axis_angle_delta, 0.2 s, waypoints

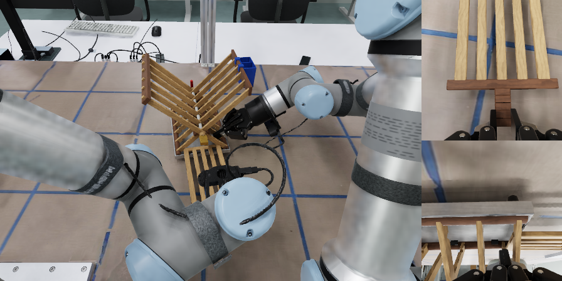R 478 -38 71, -16 82 -55, -98 -19 1, 0. L 198 -37 57, 39 7 -92, 19 -98 1, 18. Camera -88 -10 630, 70 -1 -72, 0 -100 1

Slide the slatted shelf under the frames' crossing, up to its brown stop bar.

right position: 0.0 0.0 0.0; rotation: 0.98 -0.01 -0.17 0.4; gripper: 0.0
left position: 0.6 0.0 0.0; rotation: 0.99 -0.11 -0.09 0.7; gripper: 0.0
